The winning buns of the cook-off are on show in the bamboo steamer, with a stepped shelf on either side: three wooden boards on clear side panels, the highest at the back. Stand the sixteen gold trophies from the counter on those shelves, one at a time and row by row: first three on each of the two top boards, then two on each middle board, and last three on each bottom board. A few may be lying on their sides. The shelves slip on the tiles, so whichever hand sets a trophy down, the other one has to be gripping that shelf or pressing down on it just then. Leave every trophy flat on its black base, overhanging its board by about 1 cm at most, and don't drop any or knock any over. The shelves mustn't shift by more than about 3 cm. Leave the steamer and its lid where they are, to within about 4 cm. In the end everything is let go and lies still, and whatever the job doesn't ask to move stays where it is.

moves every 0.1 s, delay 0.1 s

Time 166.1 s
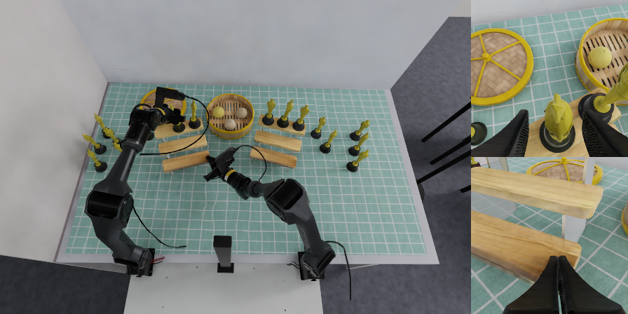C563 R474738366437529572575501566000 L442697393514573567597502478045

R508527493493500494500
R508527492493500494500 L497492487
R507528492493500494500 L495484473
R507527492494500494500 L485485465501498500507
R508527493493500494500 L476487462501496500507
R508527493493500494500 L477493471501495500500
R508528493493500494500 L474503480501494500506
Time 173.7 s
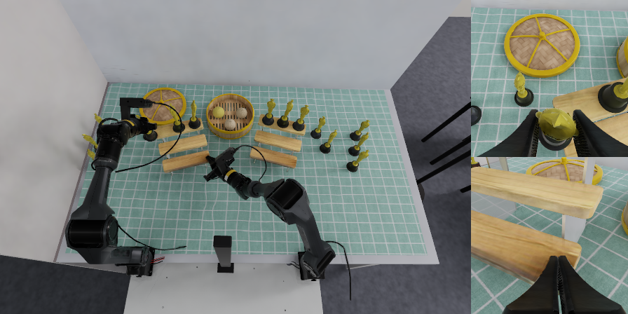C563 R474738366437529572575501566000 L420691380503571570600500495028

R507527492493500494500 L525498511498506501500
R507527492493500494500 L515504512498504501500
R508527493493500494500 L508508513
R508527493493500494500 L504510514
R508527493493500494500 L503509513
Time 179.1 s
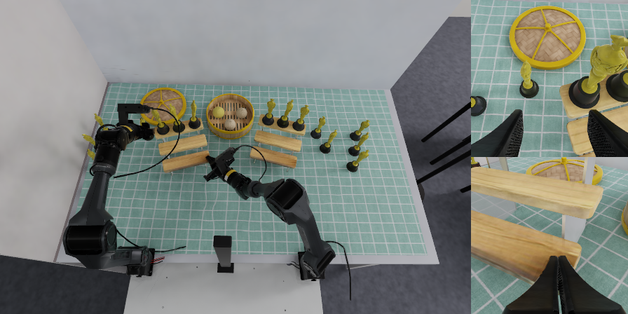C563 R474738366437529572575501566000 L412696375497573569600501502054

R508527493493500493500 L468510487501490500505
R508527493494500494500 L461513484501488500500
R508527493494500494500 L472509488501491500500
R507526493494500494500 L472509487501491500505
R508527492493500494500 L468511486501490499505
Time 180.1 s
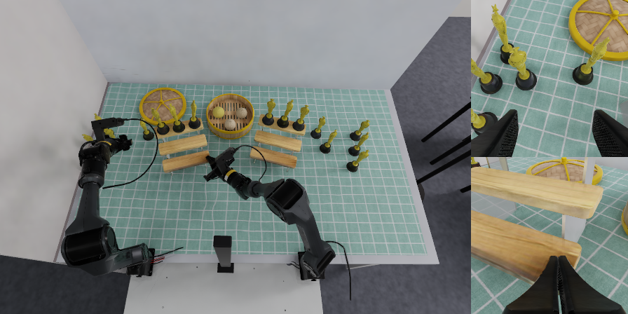C563 R474738366437529572575501566000 L388707366480573566596502526063

R508527493493500494500 L474510487501491499500
R508527493493500494500 L474510487501491499500
R508527493493500494500 L470512485501490499500
R507527492493500494500 L469514484500489499500
R507527492494500494500 L474513487500491499500
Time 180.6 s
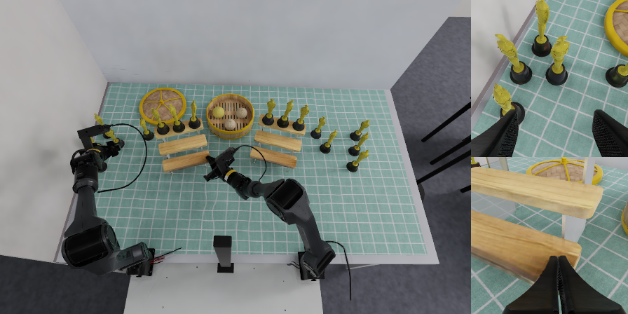C563 R474738366437529572575501566000 L374712360471572563592502540063

R508527493494500494500 L478512489500492499500
R508527493493500494500 L481512490500493499500
R508527493493500494500 L483512490499494499500
R508527493493500494500 L486511491499495498500
R508527493493500494500 L488510493499495498500
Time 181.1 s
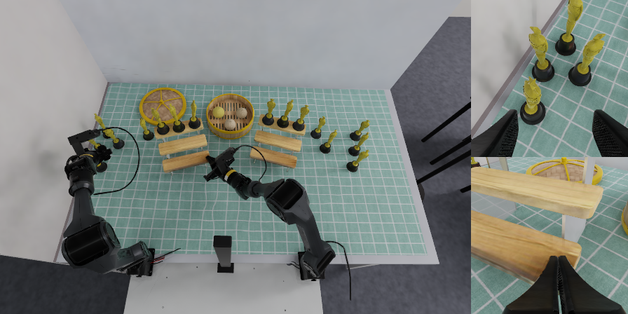C563 R474738366437529572575501566000 L368714357466571561589502546063

R507527492493500494500 L490509493499496498500
R507527492493500494500 L491509494499496498500
R507527492494500494500 L491509493499496499500
R508527493493500494500 L491509494499496498500
R508527493493500494500 L493508495499497499500
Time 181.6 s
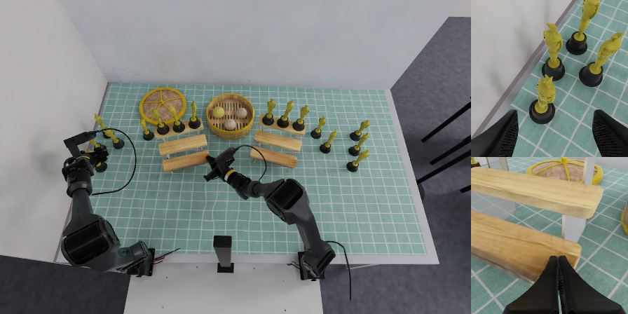C563 R474738366437529572575501566000 L365716356464572560587502549063

R508527493493500494500 L496507496
R508527493493500494500 L498505496
R508527493493500494500 L498505496
R508527492493500494500 L498505497
R507527492494500494500 L498505497
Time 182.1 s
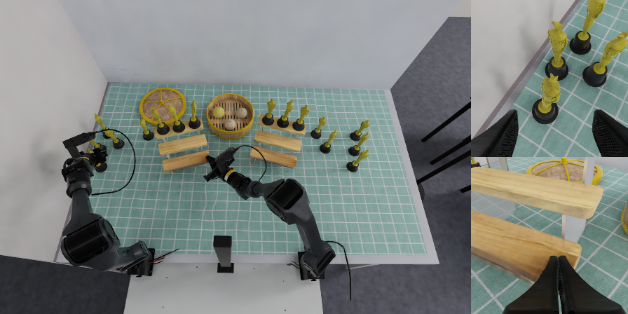C563 R474738366437529572575501566000 L364716356464572560587502550063

R507527492494499494500 L498505497
R508527493493500494500 L498505497
R508527493493500494500 L498505497
R507528492493500494500 L498505497
R507527492493500494500 L499504497
R508527492493500493500 L499503498
R508527493493500494500 L499502499
R508527493493500494500 L499501499
R508526493494500494500
R508527493494500494500
R508527493493500494500 L495512507
R508527493493500494500 L490523515
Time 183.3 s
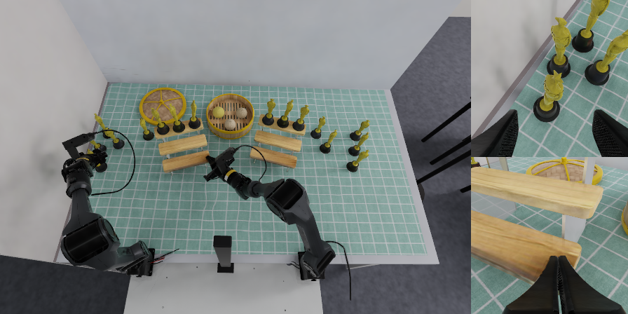C563 R474738366437529572575501566000 L363719356464572559586502551063

R508527492493500494500 L487530521
R507527492493500494500 L486530522
R507527492493500494500 L487525521501500500495
R508527493493500494500 L487520521502500501495
R508527493493500494500 L491510515502500501488
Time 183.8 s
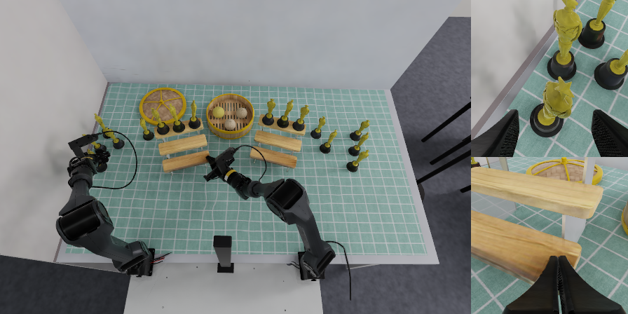C563 R474738366437529572575501566000 L359733363464574557586502551057

R508527493493500494500 L494502510502500501488
R507527493494500494500 L497497506502500501488
R507527492494500494500 L498495505502500501488
R507527492493500494500 L498495504501500501488
R508527493493500494500 L498496503501500500488
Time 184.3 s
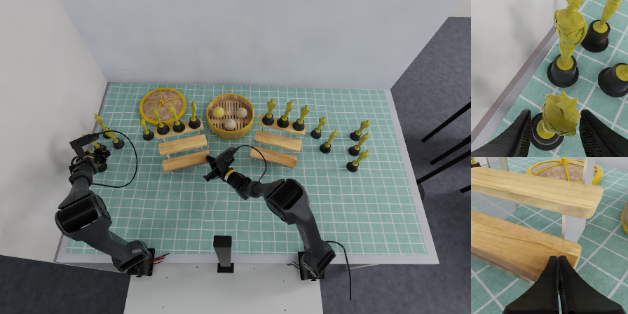C563 R474738366437529572575501566000 L358734365464573558586502551034

R508527493493500494500 L499496503501500500488
R508527493493500494500 L499497503501501501488
R508527493493500494500 L499497503501500500488
R508527493493500494500 L499497503501500500488
R508527492494500494500 L502479503501501500494
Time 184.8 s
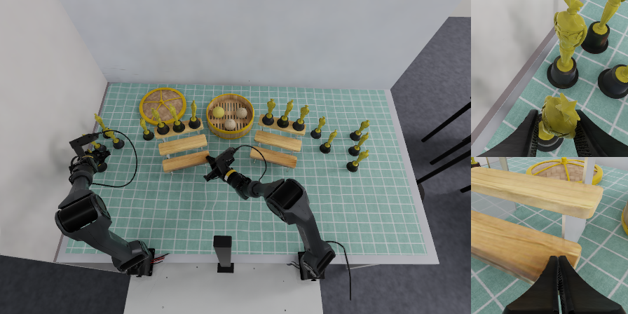C563 R474738366437529572575501566000 L358734365464573558586502551028

R507527492494500494500 L505461503501501500494
R508527492493500494500 L523450504501506500494
R508527493493500494500 L540445504501509501504
R508527493493500494500 L550457505501512501500
R508528493493500494500 L550468504501512500500
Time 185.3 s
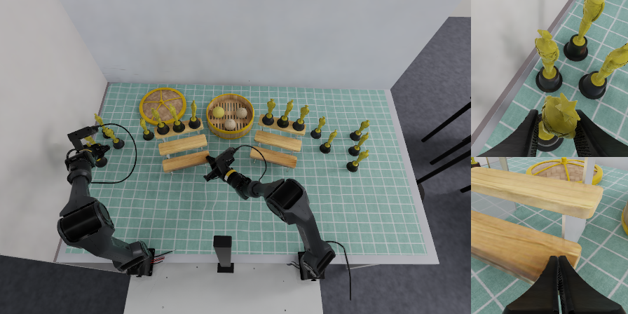C563 R474738366437529572575501566000 L369718366470573561590501543028

R508527493493500494500 L546475502501512500500
R508527493493500494500 L533482501501508500500
R507527492493500493500 L534484500500509500500
R507527492493499493500 L539484500500510500500
R508527493494500494500 L545482500500512500500
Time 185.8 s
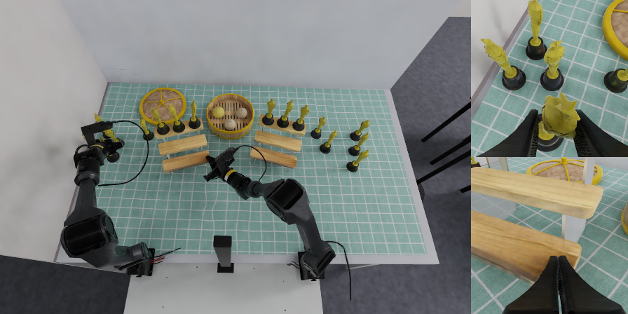C563 R474738366437529572575501566000 L381713367477573564595501533028

R508526493494500494500 L535485500501510500500
R507526492494500494500 L535485500501510500500
R508528492493500494500 L539484500501511501500
R508527493493500494500 L546483500501513500500
R508527493493500494500 L534485499501510500500
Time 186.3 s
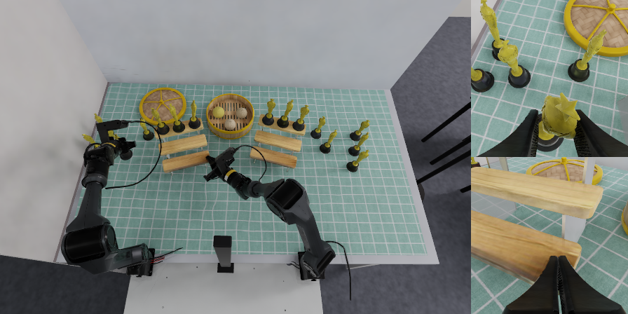C563 R474738366437529572575501566000 L397709368487573567598501518028

R508527493493500494500 L534484499501510500500
R508527492493500494500 L538482500501511500500
R507527492493500494500 L546479500502513500500
R507527492493500494500 L535482499502510500500
R508527493493500494500 L534483499502510500500
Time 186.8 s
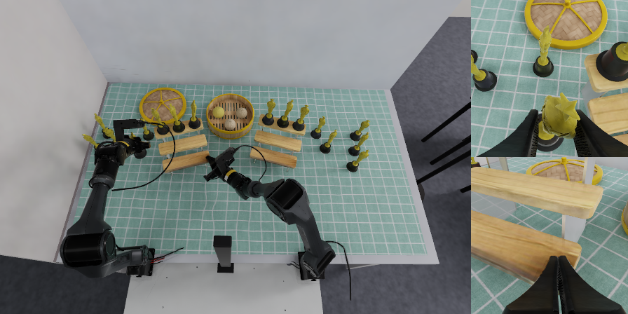C563 R474738366437529572575501566000 L412706367497574568600501503028

R508527493493500494500 L538483500502511500500
R508527493493500494500 L544482501502513500500
R507527492494500494500 L534483500502510500500
R507527492494500494500 L534485501502510500500
R508527493493500494500 L538487502501511500500
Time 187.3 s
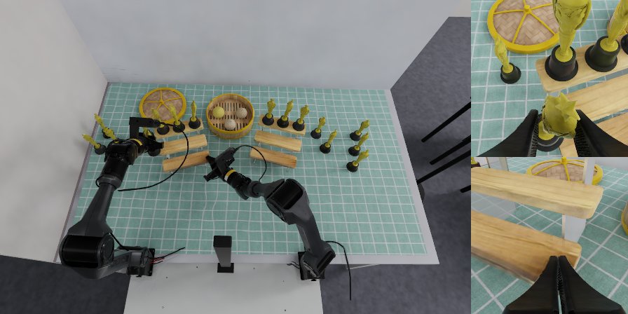C563 R474738366437529572575501566000 L427702368507573568599501488028

R508527493493500494500 L545488503501513500500
R508528493493500494500 L534492502500510500500
R508527493493500494500 L534495503500509500500
R508527493493500494500 L538496504500510500500
R507528492493500494500 L545495505500512500500
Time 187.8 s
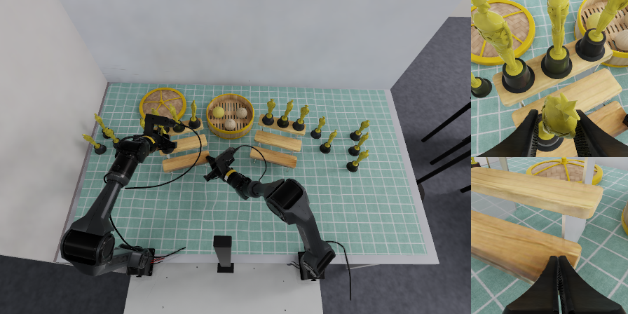C563 R474738366437529572575501566000 L440700369516573567597501476028

R507527492494500494500 L534495503500509500500
R508527492494500494500 L531498507500508500500
R508527493493500494500 L529501510500507500500
R508527493493500494500 L530502512500507500500
R508527493493500494500 L525500510501506500500
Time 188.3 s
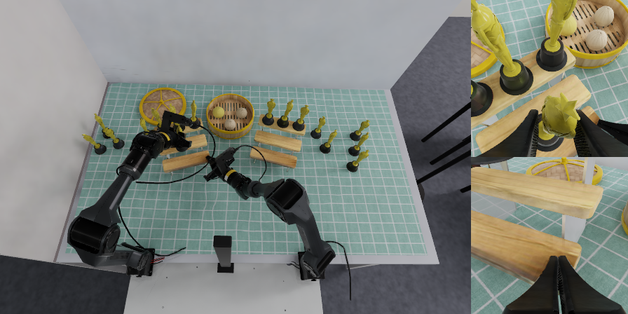C563 R474738366437529572575501566000 L453702372523574564594501465028

R508527493493500494500 L517500511502504500500
R508527493493500494500 L511500512502502500500
R507527492493500494500 L508500513
R507527492493500494500 L507498511
R507527492494500494500 L506498510
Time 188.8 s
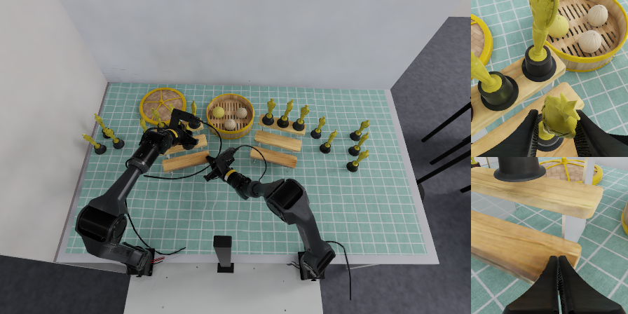C563 R474738366437529572575501566000 L457705377524574563593501464028

R508527493494500494500 L505497509
R508527493493500494500 L505497509
R508527493493500494500 L504497509
R508527493493500494500 L503496507
R508527493493500494500 L503494505
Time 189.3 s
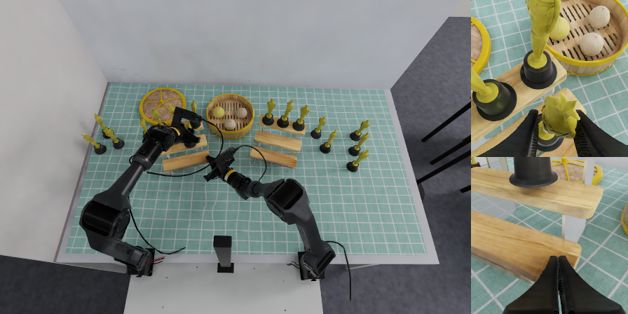C563 R474738366437529572575501566000 L458707379524574563593501464028

R508527492493500494500 L503493503
R507527492493500494500 L503493503
R507527492493500494500 L502493502
R508527493493500494500 L502493502
R508527493494500494500 L502493502
R508527493494500494500 L502493502
R508527493493500494500 L502493502
R508527493493500494500 L503493502
R508527492493500494500 L503493502
R507527492493500494500 L503493502
R507527492493500494500 L502493502
R508528493493500494500 L502493502
R508527493493500494500 L502493502
R508527493493500494500 L502493502
R508527492493500493500 L502493502
R508527492493500494500 L502494501
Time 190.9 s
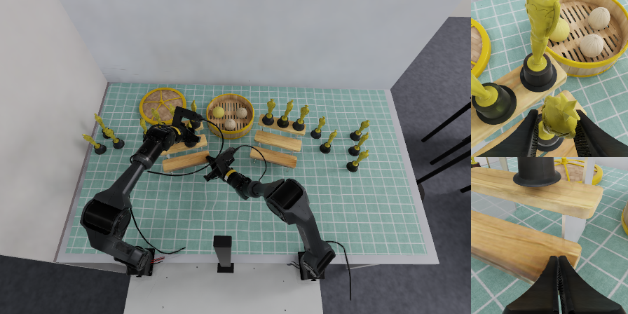C563 R474738366437529572575501566000 L458706380524574563593501463028

R507527493494500494500 L502495501
R508526493494500494500 L502495501
R508527493493500494500 L502495501
R508528493493500494500 L502495501
R508527493493500494500 L502495501
R508527493493500494500 L501496501
R507528492493500494500 L501497500
R507527492493500494500 L501498500
R507527492493500494500
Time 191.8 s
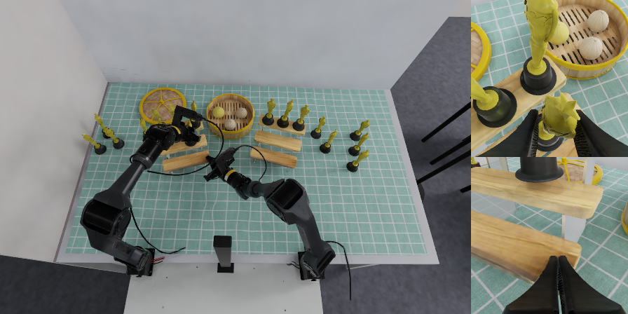C563 R474738366437529572575501566000 L458705380524573564593501463028

R508527493493500494500 L500501499
R508527493493500494500 L499504499500499499500
R508527493493500494500 L499505499
R508527493494500494500 L499508497
R508527493494500494500 L498510497
R507527492493500494500 L498509497
R508527492493500494500 L498509496
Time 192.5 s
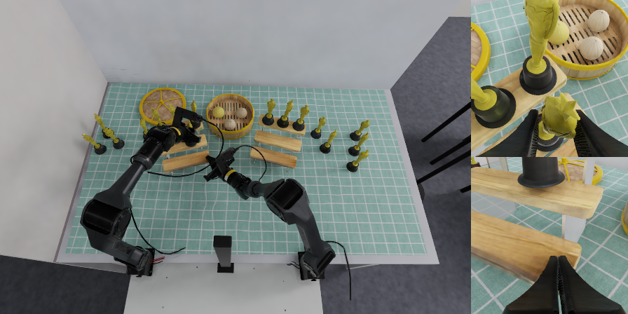C563 R474738366437529572575501566000 L458708380525573564593501463028

R508528493493500494500 L498509496
R508527493493500494500 L498508496
R508527493493500494500 L498506496
R508527492493500494500 L500500500
R507527492493500494500 L500500500500500500500
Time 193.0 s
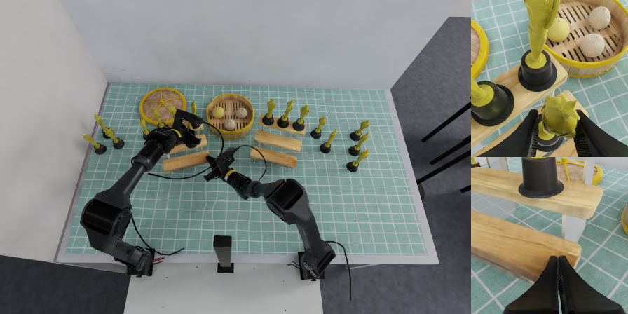C563 R474738366437529572575501566000 L458709380525572565593501463028

R507527492493500494500
R508527493493500494500
R508527493493500494500
R508527493493500494500 L500501499499500500517
R508527493494500494500 L500501499500500500517
R507527493494500494500 L500501499500500500511
R507527492493500494500
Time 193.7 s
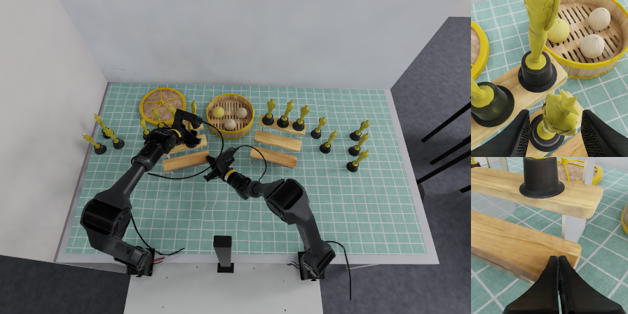C563 R474738366437529572575501566000 L458709380525572565593501463044

R508527492493500494500
R508528493493500494500 L499502499
R508527493493500494500 L499501499
R508527493493500494500 L495493486
R508527493493500494500 L491485473
R507527492493500494500 L478484470498499501507
R507527492493500494500 L467488472496499502507
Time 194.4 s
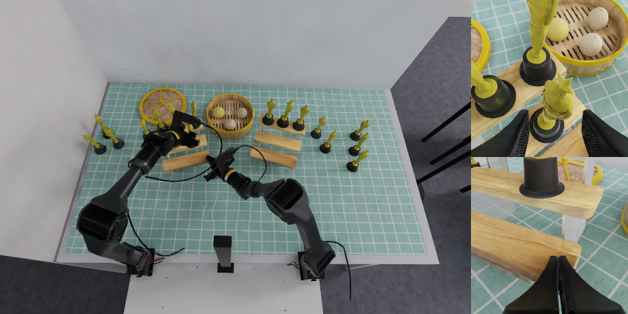C563 R474738366437529572575501566000 L454704374524572565593501464049

R507527492494500494500 L470495481496499502500
R508527493494500494500 L469504491495500502506
R508527493493500494500 L466509500495500501506
R508527493493500494500 L461512504495500501500
R508528493493500494500 L472511502496501501500
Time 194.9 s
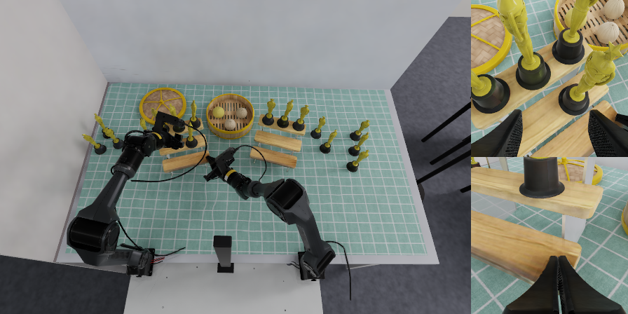C563 R474738366437529572575501566000 L440704374522574563594502465056

R508528493493500494500 L473512504496501500506
R508527492493500494500 L470512506496501499506
R507527492493500494500 L463513509496501499500
R507527492493500493500 L473509507
R508527493493500493500 L474508509
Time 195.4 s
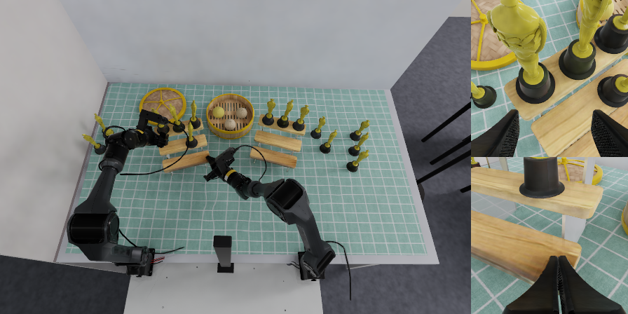C563 R474738366437529572575501566000 L426708377522576561594501465061

R508527493493500494500 L472508512500501498500
R508526493494500494500 L466509516
R508526493494500494500 L475508512
R508527493493500494500 L476508513500501498505
R508527493493500494500 L475509515501501498505
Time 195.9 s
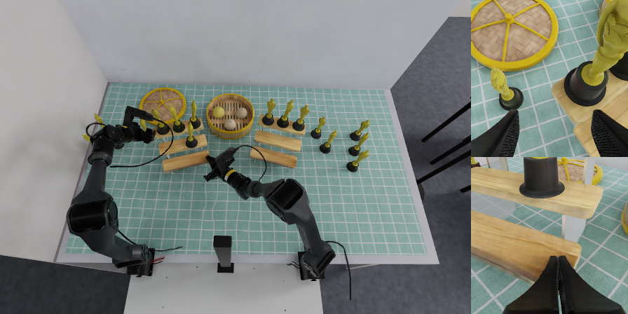C563 R474738366437529572575501566000 L413711384523575563594500466064

R508527493493500494500 L474510517
R507527492493500494500 L477509514
R507527492493500494500 L482508512500501498500
R508527493494500494500 L486507509
R508527493494500494500 L489507508501501498500
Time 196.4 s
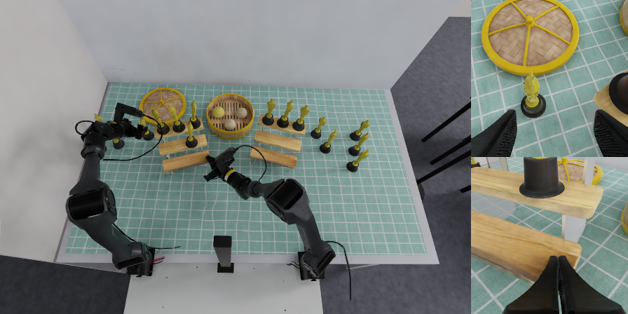C563 R474738366437529572575501566000 L404715390523573564594500466065

R508527493493500494500 L492506506
R508527493493500494500 L494505505
R508527493493500494500 L494503505
R508527492493500494500 L494503505
R507527492493500494500 L495503504
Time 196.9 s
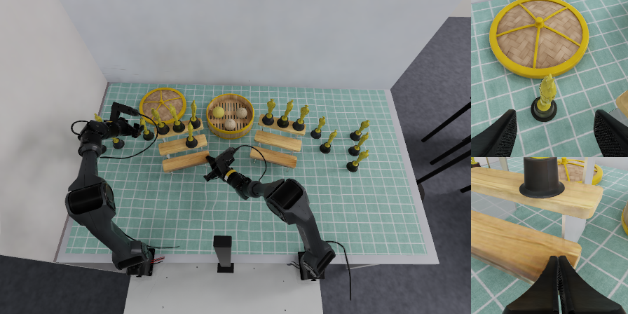C563 R474738366437529572575501566000 L400716393523572565594501466065

R507527492493500494500 L496504504
R508527493493500494500 L498504502
R508527493493500494500 L501503500
R508527493493500494500 L502502499
R507527492494500494500 L503501499
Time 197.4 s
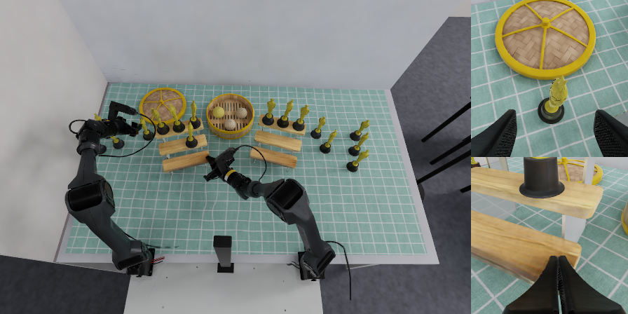C563 R474738366437529572575501566000 L398717394523572565594501466065

R507527492494500494500 L503501499
R508527493493500494500 L503501499
R508527493493500494500 L503502499
R508527493493500494500 L503502498
R508527493493500494500 L503502498
R508527493493500494500 L503502498
R508527492493500494500 L503502498
R507527492494500494500 L503502498
R507527492494499494500 L503502499
R508527493493500494500 L502501499
R508527493493500494500
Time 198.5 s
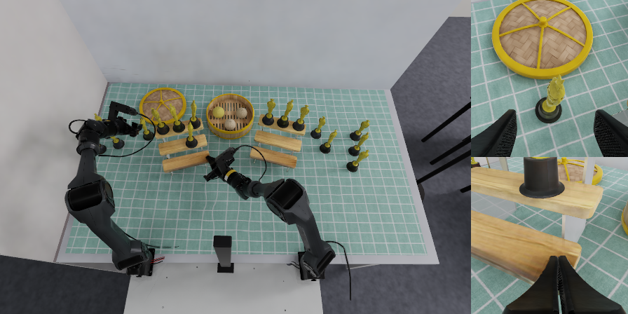C563 R474738366437529572575501566000 L399717394524573564594499465065

R507527492493500494500
R507527492493500494500
R507527492493500493500 L503511509501501500500
R508527493493500494500 L506522517
R508527493493500494500 L508529523501502500500
R508526493494500494500 L510530525501503501500
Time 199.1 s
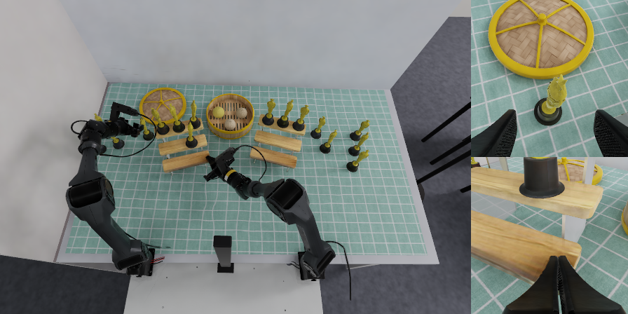C563 R474738366437529572575501566000 L400723397526573564594498465065

R508527493494500494500 L511525525501503501494
R508527493493500494500 L510520523502503501494
R508527493493500494500 L507511516502502501488
R508527493493500494500 L504504510502501501488
R507527492493500494500 L503499506501500501488
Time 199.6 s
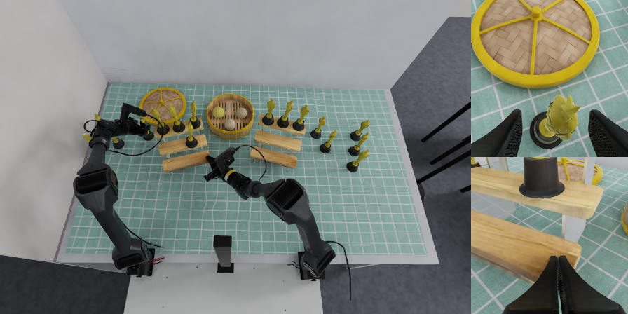C563 R474738366437529572575501566000 L403732404528573563592498461051

R507527492493500494500 L502498504501500501488
R507527492493500494500 L503499503501500501488
R508527493494500494500 L502500503501500501488
R508527493494500494500 L503500503501500501488
R508527493493500494500 L503500503501500501488
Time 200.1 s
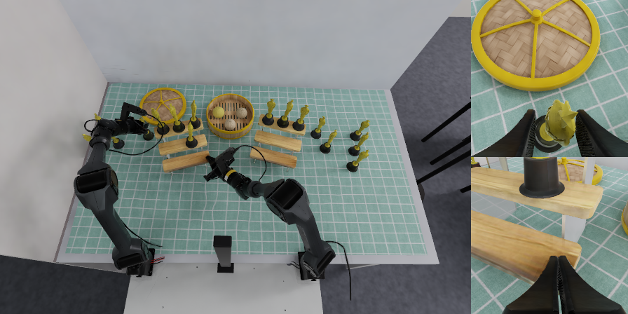C563 R474738366437529572575501566000 L403732404528572563592498461029

R508527493493500494500 L503500502501500501488
R508527493493500494500 L502500502501500501494
R508527492493500494500 L503483500501500501494
R508527492493500494500 L504466498501500500494
R508527493493500494500 L505449485500500500504
